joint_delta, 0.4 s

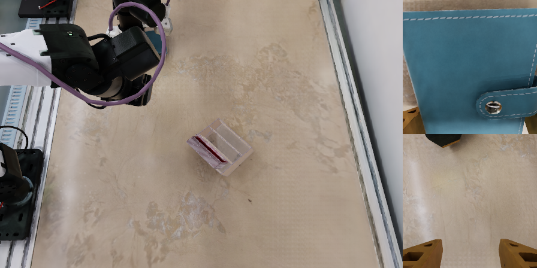R joints 23 81 60 -51 -24 -51, 250 -124 139, 10 47 -87, 98 -22 0, 45. L joints -42 106 64 -48 0 -55, 231 95 18, 0 1 -100, 19 -98 -1, 76. Camera 382 -537 753, 2 44 -90, 100 -3 1

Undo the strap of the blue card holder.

R500500500500500500499 L455545570476499669496
